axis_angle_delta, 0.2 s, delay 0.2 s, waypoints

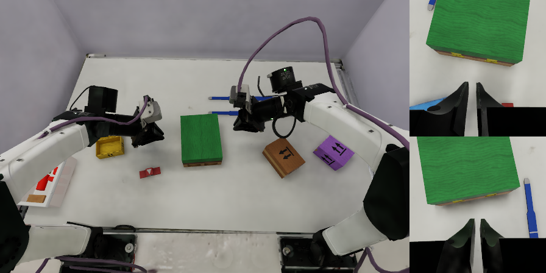R 341 -86 128, 8 79 -60, 100 -7 3, 8. L 312 149 115, 23 -81 -54, -96 -28 0, 8. Camera 9 3 706, 45 1 -89, 2 -100 -1

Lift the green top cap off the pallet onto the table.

right position: 0.0 2.4 -3.8; rotation: 0.10 0.16 0.98 9.5; gripper: 0.8
left position: 1.1 -3.4 -2.8; rotation: -0.21 -0.01 -0.98 10.8; gripper: 0.8
